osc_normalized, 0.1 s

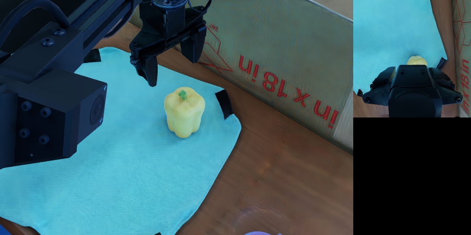R 371 147 112, 0 2 -100, 99 -14 0, 52. Camera 31 -179 581, 47 43 -77, 68 -73 0

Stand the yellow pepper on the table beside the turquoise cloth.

[-0.004, -0.003, -0.017, 0.000, 0.000, 0.000, -1.00]
